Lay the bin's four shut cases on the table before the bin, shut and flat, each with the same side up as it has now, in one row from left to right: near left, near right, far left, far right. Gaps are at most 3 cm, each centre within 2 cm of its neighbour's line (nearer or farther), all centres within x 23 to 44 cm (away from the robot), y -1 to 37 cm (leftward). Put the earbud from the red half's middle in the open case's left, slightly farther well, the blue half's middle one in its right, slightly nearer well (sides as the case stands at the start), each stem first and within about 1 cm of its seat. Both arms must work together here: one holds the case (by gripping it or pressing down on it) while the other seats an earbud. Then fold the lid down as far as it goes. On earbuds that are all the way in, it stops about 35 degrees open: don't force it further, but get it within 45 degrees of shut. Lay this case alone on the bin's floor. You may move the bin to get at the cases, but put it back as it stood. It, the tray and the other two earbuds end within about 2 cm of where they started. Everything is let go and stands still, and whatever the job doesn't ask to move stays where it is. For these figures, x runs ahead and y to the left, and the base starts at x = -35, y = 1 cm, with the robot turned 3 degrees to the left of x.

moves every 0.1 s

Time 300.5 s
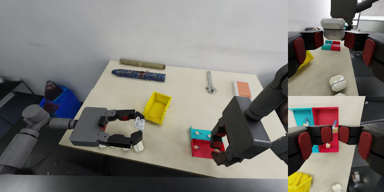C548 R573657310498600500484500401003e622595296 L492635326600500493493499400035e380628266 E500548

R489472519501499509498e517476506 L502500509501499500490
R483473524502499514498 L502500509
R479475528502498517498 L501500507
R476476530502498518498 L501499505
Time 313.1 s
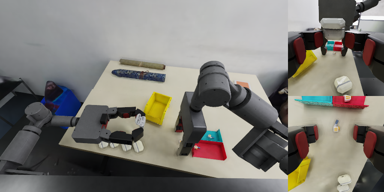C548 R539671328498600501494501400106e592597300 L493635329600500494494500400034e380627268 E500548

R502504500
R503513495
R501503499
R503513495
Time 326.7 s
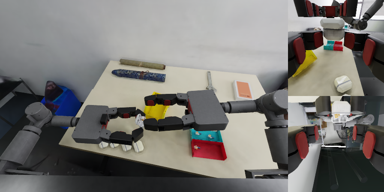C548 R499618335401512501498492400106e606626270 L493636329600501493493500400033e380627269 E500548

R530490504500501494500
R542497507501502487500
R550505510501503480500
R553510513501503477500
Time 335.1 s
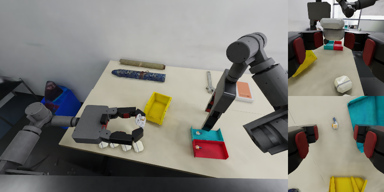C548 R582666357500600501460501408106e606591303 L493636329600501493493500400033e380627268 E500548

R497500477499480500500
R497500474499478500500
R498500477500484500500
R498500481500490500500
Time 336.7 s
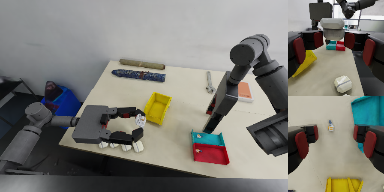C548 R583667356499600500456499410106e608592302 L493636329600501493493500400033e380627268 E500548

R502506516501509500500
R500508505
R500506500
hold
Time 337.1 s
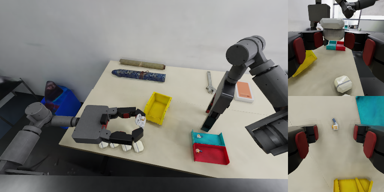C548 R583669358499600500451500413106e608591303 L493636329600501493493500400033e380627269 E500548

hold
hold
R501502500500498500500
R502504501500497500500
R501504501
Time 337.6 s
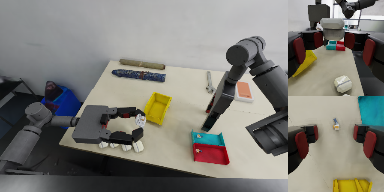C548 R583670359499600501454500411106e608591303 L493636329600501493493500400033e380627269 E500548

R501504500500498500500
R501504500
R500504500
R500503500e493504499
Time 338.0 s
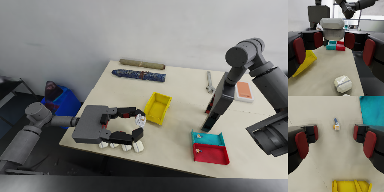C548 R584671359499600501455501411106e608592302 L493636329600501493493500400033e380627269 E500548

Re492504499
hold
hold
hold
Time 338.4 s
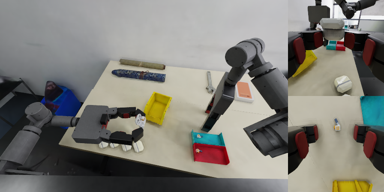C548 R584671359499600501455501411106e607593302 L493636329600501493493500400033e380627269 E500548

hold
R500499499500500500495
R499498499500500500495
R499499499500500500489
R500501500500500500489
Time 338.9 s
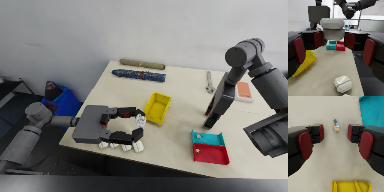C548 R584671359499600501455500411084e606593302 L493636329600501493493500400033e380627268 E500548

R500501500500500500489
R500501500499500500489
R500502500500500500489
R500502500500500500489e494505499
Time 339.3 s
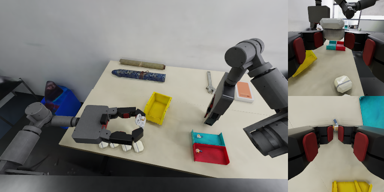C548 R584671359499600501455500411042e606593302 L493636329600501493493500400033e380627268 E500548

R500503500500500500490e493504499
R500504500500500500489
R500504499500500500495
R500504499500500500489
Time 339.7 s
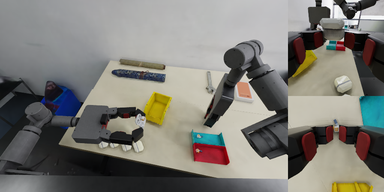C548 R584673358499600501455500411009e605595301 L493636329600501493493500400033e380627268 E500548

R500503500500500500495
R500503500
R500502500
hold
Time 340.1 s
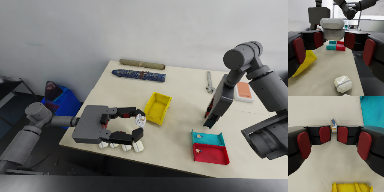C548 R584673359499600501455500411002e605595301 L493636329600501493493500400033e380627268 E500548

R500501500499500500505
hold
hold
hold
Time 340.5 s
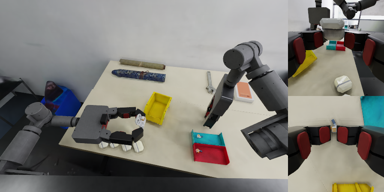C548 R584674359499600500455500411002e605595301 L493636329600501493493500400033e380627268 E500548

hold
R500496500500500500490
R500492500
R500488500
R500485500
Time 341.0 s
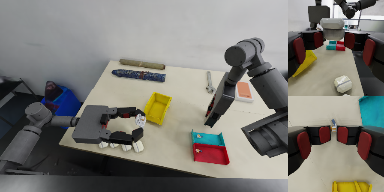C548 R584670359500600500455500411002e605593302 L493636329600501493493500400033e380627268 E500548

R500490500
R500497500
hold
hold
R499494499
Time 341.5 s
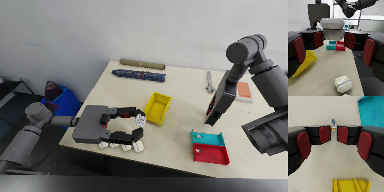C548 R584668359500600500455500411002e605592303 L493636329600501493493500400033e380627268 E500548

R498488498
R495476495501499501498
R492467491501498502498
R482465488502495508498
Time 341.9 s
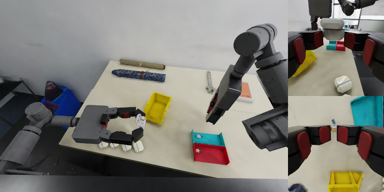C548 R581657356496600502457500410002e605590304 L493636329600501493493500400033e380627268 E500548

R473466486503492514498
R467468484505489519498
R463469482506488522498e525512491
R462471481506488523498e529513488
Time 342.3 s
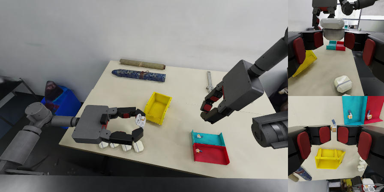C548 R566643349468594506472497404002e611593302 L493636329600501493493500400033e380627269 E500548

R462470482506487523498
R461471482505488523498
R460472482504489523498
R458474483502493523498e517520482
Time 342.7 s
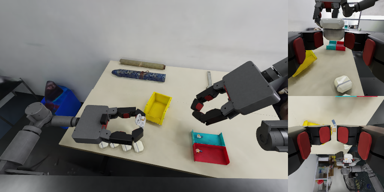C548 R549631342437578505489498401002e616601296 L493636329600501493493500400033e380627269 E500548

R456477484499496523498e514523478
R455480483496499523498
R454482483494501523498
R453482483493502523498
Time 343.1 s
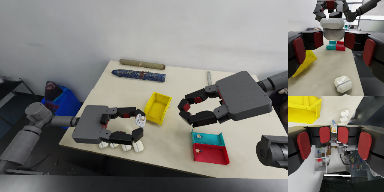C548 R530623336415553501492489401002e615612286 L493636329600501493493500400033e380627269 E500548

R453482484493502523498
R453482484494502523498
R453482483494501523498
R456485485494501520498
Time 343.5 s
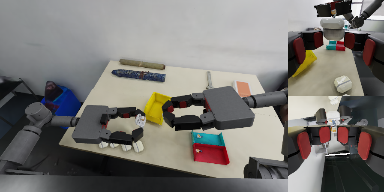C548 R510615329403522500495479402002e604625273 L493636329600501493493500400033e380627269 E500548

R460489488495501517498
R467498493497501510498e484512476
R473505496498500504498e492507484
R478509499
